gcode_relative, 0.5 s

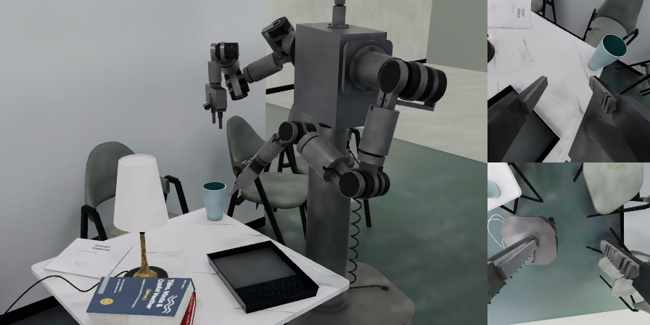R 292 -435 270, -3 1 -100, 2 -100 -1, 78. L 394 82 200, 40 -51 -76, -65 -74 16, 51. Camera 941 1681 905, -32 -88 -34, -94 34 0

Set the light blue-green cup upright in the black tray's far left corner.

T2 G91 G1 X7.2 Y-112.5 Z-22.2 A-5.9 B-11.6 C-11.3 S42.0
